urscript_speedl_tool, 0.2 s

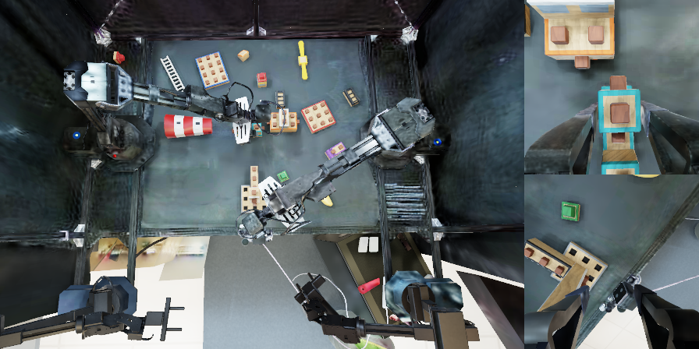R 57 861 70, -1 100 0, 58 0 -81, 47. L -16 988 349, 48 87 2, 4 0 -100, 31. Camera 1035, 1 98 19, 100 -1 0

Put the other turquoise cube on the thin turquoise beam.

speedl(in_tool([0.000, 0.000, 0.000, 0.00, 0.00, 0.00]), a=5) # right
rq_move(65) # right
speedl(in_tool([-0.005, -0.002, 0.010, 0.00, 0.00, 0.00]), a=5) # left
rq_move(180) # left
